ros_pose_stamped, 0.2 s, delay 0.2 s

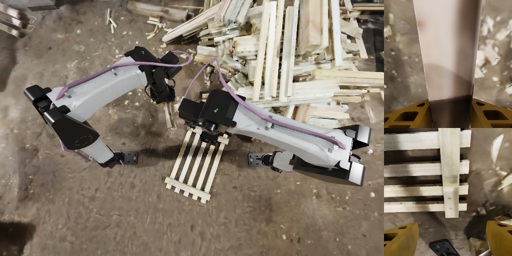R 132 -83 147, -6 -15 -99, 94 -35 0, 61. L 289 133 97, -3 2 -100, 18 -98 -2, 29. Camera 72 1 606, 16 1 -99, 1 -100 -1
right_pose: {position: {x: 0.1325, y: -0.0835, z: 0.1471}, orientation: {x: 0.818, y: 0.570, z: -0.065, w: 0.044}}
right_gripper: {position: 0.0613}
left_pose: {position: {x: 0.2889, y: 0.1331, z: 0.0965}, orientation: {x: -0.996, y: -0.089, z: 0.013, w: 0.010}}
left_gripper: {position: 0.0292}

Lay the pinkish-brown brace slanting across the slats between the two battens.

right_pose: {position: {x: 0.1057, y: -0.1387, z: 0.1770}, orientation: {x: 0.821, y: 0.568, z: -0.048, w: 0.033}}
right_gripper: {position: 0.0623}
left_pose: {position: {x: 0.2275, y: 0.1004, z: 0.1157}, orientation: {x: -0.998, y: 0.048, z: 0.023, w: 0.025}}
left_gripper: {position: 0.0154}
